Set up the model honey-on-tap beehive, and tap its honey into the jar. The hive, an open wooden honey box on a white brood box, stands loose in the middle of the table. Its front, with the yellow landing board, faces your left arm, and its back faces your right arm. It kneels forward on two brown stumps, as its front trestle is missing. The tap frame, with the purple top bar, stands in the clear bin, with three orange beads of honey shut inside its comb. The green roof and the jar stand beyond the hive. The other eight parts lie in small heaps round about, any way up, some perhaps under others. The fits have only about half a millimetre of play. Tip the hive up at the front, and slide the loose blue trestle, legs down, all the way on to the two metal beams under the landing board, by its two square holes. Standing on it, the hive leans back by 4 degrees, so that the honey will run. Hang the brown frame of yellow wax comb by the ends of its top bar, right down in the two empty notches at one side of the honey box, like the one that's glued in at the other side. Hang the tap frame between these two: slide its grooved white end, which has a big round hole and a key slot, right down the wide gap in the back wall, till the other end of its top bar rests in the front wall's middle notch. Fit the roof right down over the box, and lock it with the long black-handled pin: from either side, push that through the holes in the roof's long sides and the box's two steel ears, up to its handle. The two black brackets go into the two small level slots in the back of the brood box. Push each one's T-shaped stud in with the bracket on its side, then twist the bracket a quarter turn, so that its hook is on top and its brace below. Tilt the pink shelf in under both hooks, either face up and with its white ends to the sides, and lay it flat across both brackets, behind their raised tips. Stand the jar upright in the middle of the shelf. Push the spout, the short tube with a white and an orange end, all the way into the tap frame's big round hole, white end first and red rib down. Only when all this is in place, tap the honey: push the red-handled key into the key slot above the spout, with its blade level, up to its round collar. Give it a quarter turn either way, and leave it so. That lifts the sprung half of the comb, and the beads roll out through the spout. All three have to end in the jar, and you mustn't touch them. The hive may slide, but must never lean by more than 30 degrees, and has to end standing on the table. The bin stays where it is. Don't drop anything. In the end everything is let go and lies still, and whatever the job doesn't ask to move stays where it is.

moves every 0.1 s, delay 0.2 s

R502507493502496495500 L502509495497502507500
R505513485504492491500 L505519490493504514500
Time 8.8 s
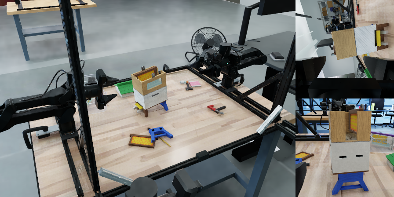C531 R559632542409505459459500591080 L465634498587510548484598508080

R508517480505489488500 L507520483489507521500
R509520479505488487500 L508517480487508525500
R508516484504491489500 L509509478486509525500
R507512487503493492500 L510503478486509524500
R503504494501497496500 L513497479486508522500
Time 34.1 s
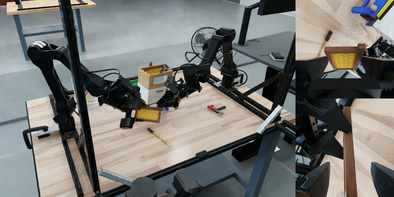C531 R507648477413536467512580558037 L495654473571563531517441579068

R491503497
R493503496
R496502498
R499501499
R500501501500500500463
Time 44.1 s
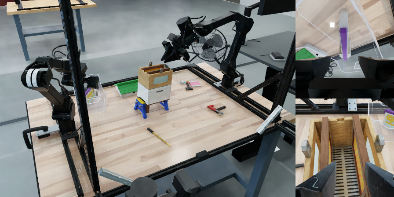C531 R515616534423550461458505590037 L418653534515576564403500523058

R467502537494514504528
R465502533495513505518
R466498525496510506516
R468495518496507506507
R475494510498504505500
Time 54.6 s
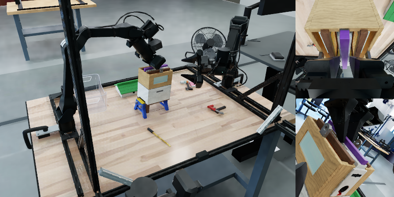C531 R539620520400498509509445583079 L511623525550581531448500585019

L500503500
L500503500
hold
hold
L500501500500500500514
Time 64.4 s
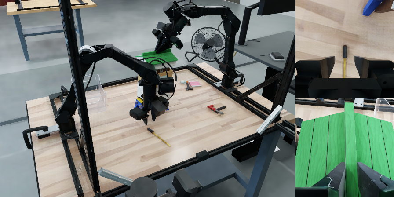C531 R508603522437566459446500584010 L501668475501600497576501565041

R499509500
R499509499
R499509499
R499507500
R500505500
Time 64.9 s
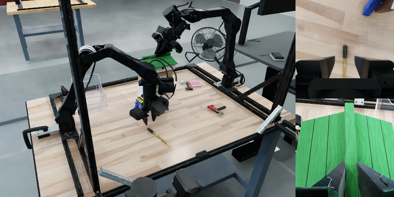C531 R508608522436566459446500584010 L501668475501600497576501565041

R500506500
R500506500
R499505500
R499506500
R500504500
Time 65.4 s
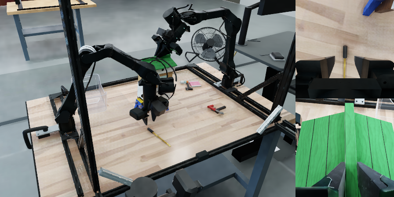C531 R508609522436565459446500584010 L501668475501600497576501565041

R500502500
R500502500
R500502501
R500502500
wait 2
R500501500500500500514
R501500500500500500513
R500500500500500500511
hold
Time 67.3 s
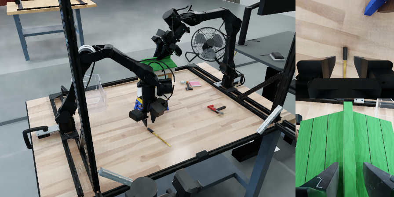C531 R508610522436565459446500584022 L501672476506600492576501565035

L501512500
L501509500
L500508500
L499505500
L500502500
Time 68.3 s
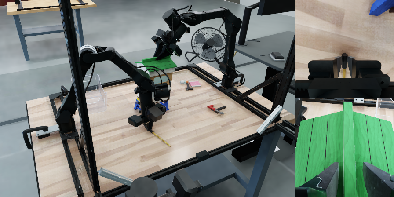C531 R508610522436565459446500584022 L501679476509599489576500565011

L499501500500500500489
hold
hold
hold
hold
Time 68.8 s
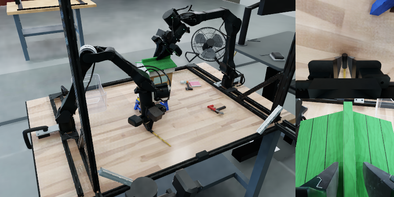C531 R508610522436565459446500584022 L501679476510599489576500565011

R504493502 L500491500
R507485504 L500482500
R510481493502501509500 L503468497498488497490
R511480482503502517500 L505461493496475494490
R513490470504504521512 L511464492496464494490
R514497465504507522512 L514470494497460496490
R520504464501508521518 L516474496498459497490
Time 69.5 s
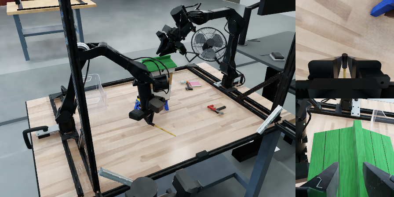C531 R512603516424554463449487585026 L503665474518598490554499584011

R523505468498509520511 L517474498499458497490
R527509474496509517516 L518475498499458496490
R531511478494509516511 L518476498499458495490
R534515484492508513516 L519477498498458492490
R535518488491507511511 L519476497498459491490
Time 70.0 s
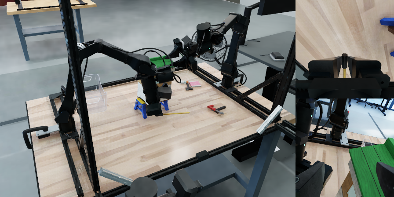C531 R524607500406524475469473591052 L511654473525597506484498599011

R533524494491507509516 L519476497497458489490
R532526497490507508511 L518475498497458488490
R529531500491506505512 L518475497496459485490
R526533502492504504507 L519474497496460483490
R518531504494502503505 L519475497495460481490
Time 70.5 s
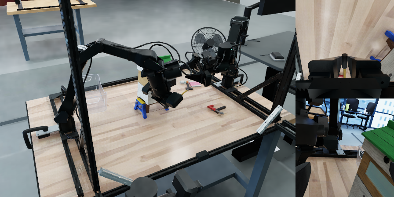C531 R541617497401505484484484597075 L520642471532591525423509563011

R513529505495501502500 L519474498494460479490
R508522503497501501500 L518473499493461476490
R505517502498500500500 L518472500492462474490
R502508501 L518472504490464472490
R501504501 L518471507489465470490
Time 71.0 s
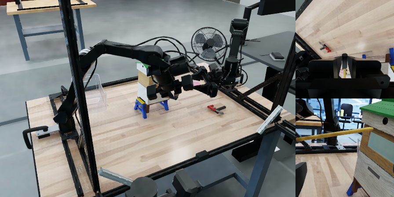C531 R547630498401500486486491599079 L530630470541580543411545500011

L516477518491475476490
L514482526494485481490
L506491522497494490490
L498497514499498496490
L497499504
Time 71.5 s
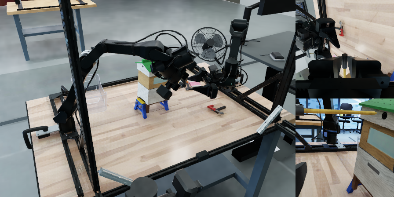C531 R547631499401500486486491599079 L537620479550569553440571463011

hold
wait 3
L500499499
L501499498499500499490
L501500498
hold
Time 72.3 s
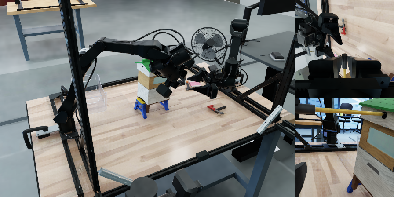C531 R547631499401500486486491599079 L536620480550569552440571463011

hold
hold
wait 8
L498500502
L496500506
L496501507
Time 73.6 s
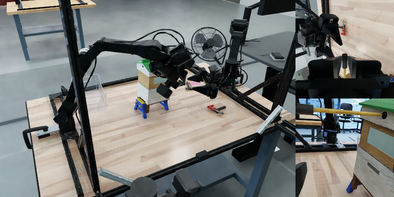C531 R547631499401500486486491599079 L536620479551569552441572463012

L497501505
L498500504
L498500504
L497500505
L497500505
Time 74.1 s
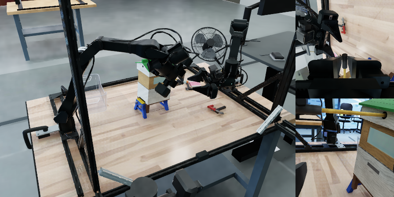C531 R547631499401500486486491599079 L535620482551569552441572463012

L499500502
hold
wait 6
L496500507
L493500513
L490500516
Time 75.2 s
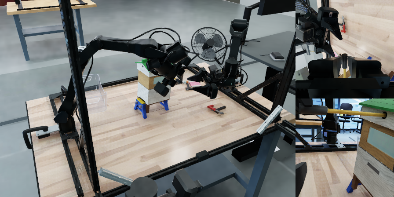C531 R547631499401500486486491599079 L534620484551569552441572462012

L490501516
L488501519
L487501522
L486501523
L487500521
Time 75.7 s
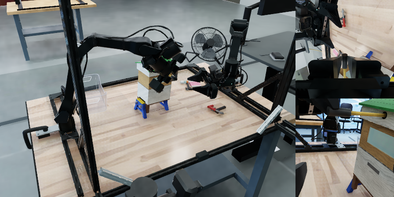C531 R547631499401500486486491599079 L528620493551569551441571462011

L491500514
L493501511
L493501510
L495500508
L495500507
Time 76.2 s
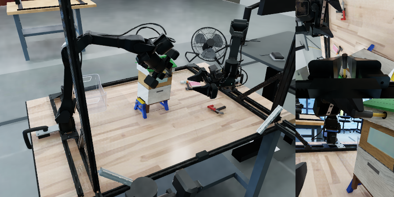C531 R547631499401500486486491599079 L523620501551569551441572462011

L496500507
L496500506
L498500503
L498501503
L497500504
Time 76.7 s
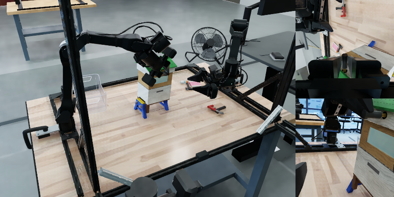C531 R547631499401500486486491599079 L521620504551569551441571462011

L497500504
L497501504
L497501504
L498500503
hold
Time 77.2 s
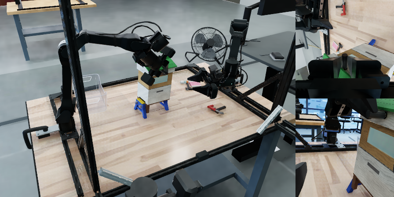C531 R547631499401500486486491599079 L520620506551569551441572462011

hold
hold
L499501500500500501515
L500500500500500501515
L500500500501500500513
hold
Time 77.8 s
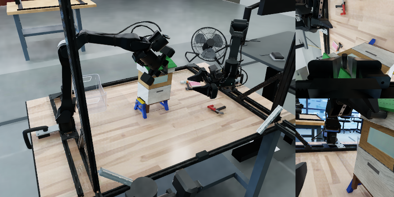C531 R547631499401500486486491599079 L520620506551569551441571462023

hold
hold
hold
R501501499507495499500 L498495493
R501502498513490498500 L496489487
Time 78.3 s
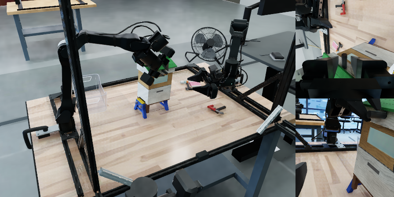C531 R547631499401500486486491599079 L520620506551569551441571462025

R505508497522483496500 L487491477501502505500
R508512497528479495500 L479496472503503509500
R514519499531475494490 L471513478508513514500
R518522500531474493490 L467528488512522517500
R522525502530473493485 L470538500515527517493
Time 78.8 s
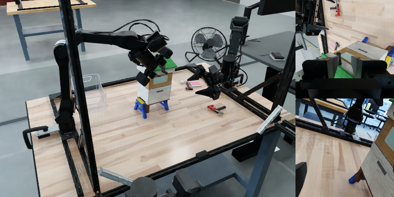C531 R550636498410518461457459581076 L512619496547572551431566470025

R524526504529473493491 L476539504515528514493
R526527508529472492487 L478541508515528511490
R528528509528471492491 L478540509516528509494
R530528514527470492486 L477541509518528508492
R532529517527468491490 L476541510520529508495
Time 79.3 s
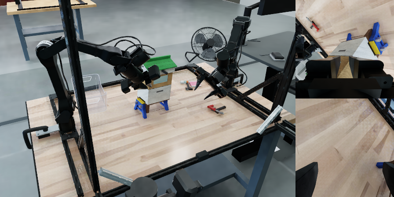C531 R563649501440556443422442524054 L498638498553572545415548524014

R533530523525467490488 L475540509522528508494
R535529525522466488492 L474538509523527507500
R532524524515470488500 L476537511524525509494
R529518520510475488500 L479536513525524510500
R521512515506483491500 L494527514517516508500
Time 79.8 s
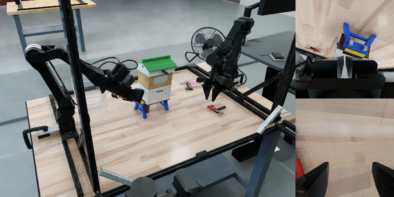C531 R580663512486585449419461457038 L485658503565565540435519574000

R516508511503488493500 L507519516509508506500
R508503505501494497500 L513507512503502502500
R502500501 L510502508
L505500503
L502500500
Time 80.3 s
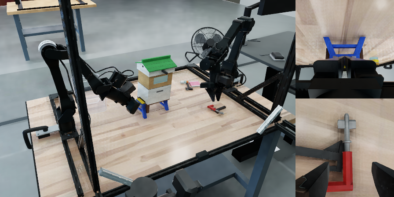C531 R587666517504588453425472441038 L486666510565564541447500585000

hold
hold
R500507497502501500492
R500513494505501500492
R500519492507500500485
R499521490508500500489
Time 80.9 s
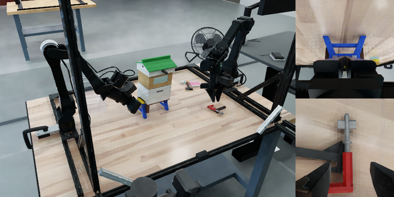C531 R586669516504589455424473441031 L487666510565564541447500585000

R499517492505500500493
R500512494
R500509497
R501508497
R500505499
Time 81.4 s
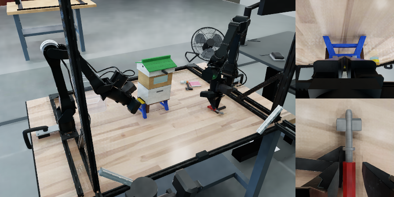C531 R586676513504592462424478439020 L487666510565564541447500585000

hold
R501501501501500500480
R501501501501500500480
R500500500500500500489
R501500501500500500489
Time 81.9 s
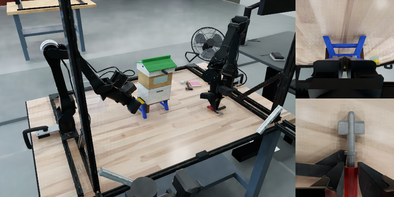C531 R586677512503592462424477439012 L487666510565564541447500585000

R500500501500500500489
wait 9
R500492500
R500484500
R491481505501508498490
R483484512503515495490
R470490522504527491490
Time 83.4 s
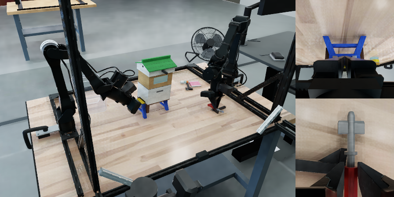C531 R586673513503593463422479440011 L487666510565564541447500585000

R463497530505534488490
R464503531505535488490
R469505526503532489490
R482515514501518494490
R492523504500506499490
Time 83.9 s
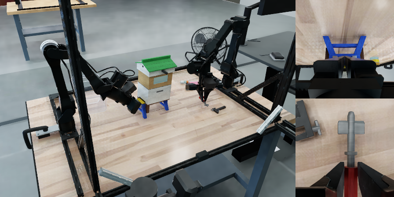C531 R570672526502595470401498488011 L487666510565564541447500585000

R500520499
R499511499
R499504499
hold
hold
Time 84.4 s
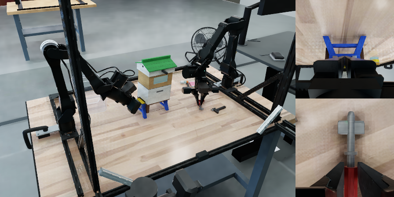C531 R569679527502595470400500493012 L487666510565564541447500585000

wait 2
R499499500500500500515
R499499500500500500515
R499499499500500500513
R500500500
hold
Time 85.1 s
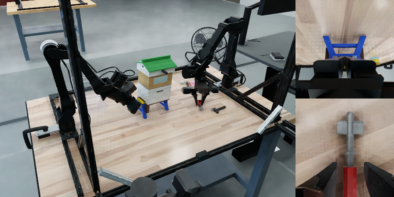C531 R568679527502595470400500494025 L487666510565564541447500585000

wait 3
R499491501
R500482503
R507478500502505500500
R516479496505511500500
R523485491506518501500
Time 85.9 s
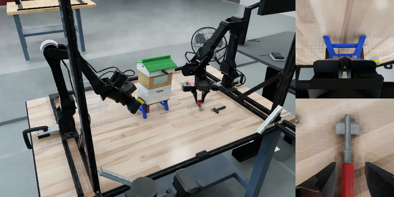C531 R570674528502596471400500494025 L487666510565564541447500585000

R528490489506522502500
R529495490505524503500
R529496492504525503500
R527498495501526504506
R525498495499525506506
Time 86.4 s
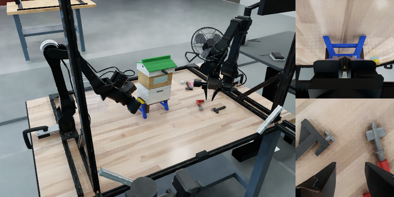C531 R582669523489598483405494531026 L487666510565564541447500585000

R522500497496525507506
R521500497494524507500
R520502498490524507500
R518502498487523508500
R514502499486520507500
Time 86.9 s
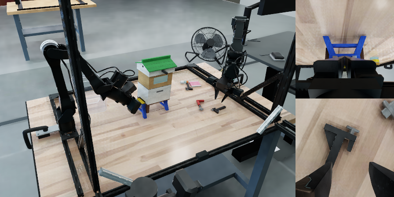C531 R594668521470594485427488568033 L487666510565564541447500585000

R510501499485517506500
R507501500488512504500
R506500500490509503500
R503500500495505502500
hold
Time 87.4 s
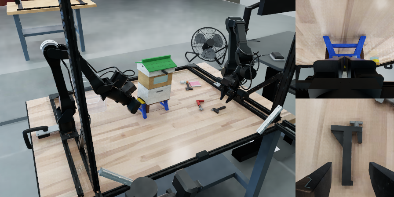C531 R598669521455586475449498586033 L487666510565564541447500585000

hold
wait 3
R499507499
R497513499
R497519499500499499491
R496522498500499499491
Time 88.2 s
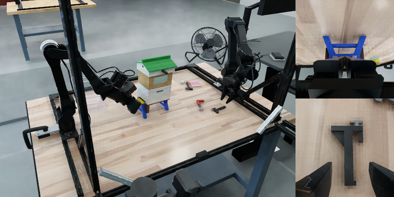C531 R598671521453585474451499587033 L487666510565564541447500585000

R496518498500500500494
R496512498
R497509499
R497507499
R499504500
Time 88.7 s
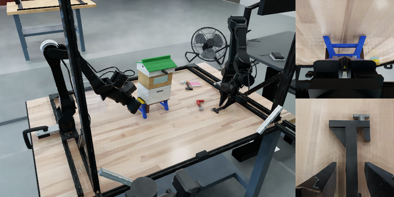C531 R596679520454585474450500587025 L487666510565564541447500585000

hold
R500501501501500499475
R500501500501500499475
R500500500500500500488
R500500501500500500490
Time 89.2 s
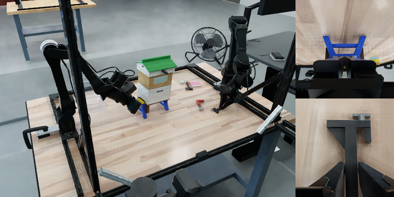C531 R595680519454585474450499587011 L487666510565564541447500585000

R500501501500500500490
R500500500500500500490
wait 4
R500491500
R499482500
R486476501501501501490
R472474503502502502490
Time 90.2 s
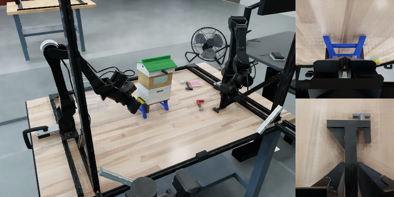C531 R596677520454585475450499587011 L487666510565564541447500585000

R461474504502502502490
R455477507502503503490
R453479510502503503490
R452481513502503503490
R450484515
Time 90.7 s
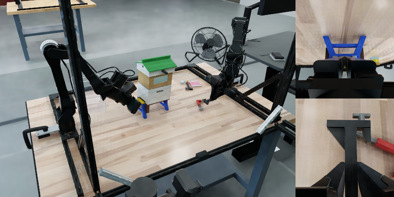C531 R577666523451585480455494589011 L487666510565564541447500585000

R449486517501501501490
R449488519500500501490
R449490520499498501490
R448489523497496502490
R450488524495493502490
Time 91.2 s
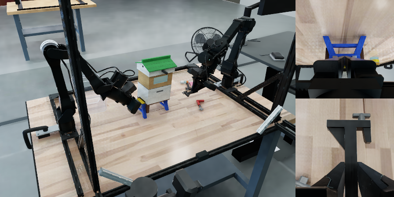C531 R553660532450585481456494590011 L487666510565564541447500585000

R458487522495492502490
R465485518495492503490
R477490506497495502490
R486496498
R494499496
